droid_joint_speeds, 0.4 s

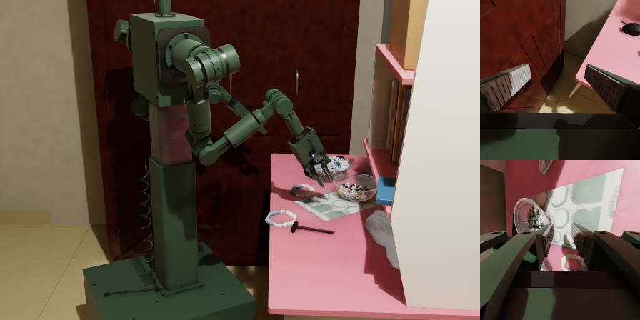R joints 105 -115 91 113 -23 -94 -102, 483 -408 107, 53 1 -85, -85 -2 -53, 30. L joints -75 -113 129 -109 51 69 -27, 568 240 103, 71 4 -70, 1 -100 -4, 85. Torso joints 221. Base. Head 0 43. Camera -618 -1963 869, 41 84 -34, 90 -44 0

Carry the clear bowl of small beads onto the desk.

[0.00, 0.00, 0.00, 0.00, 0.00, 0.00, 0.00, 0.65, 0.00, 0.00, 0.00, 0.00, 0.00, 0.00, 0.00, 0.00, 0.000, 0.046, 0.015, 0.063, 0.00, 0.00]
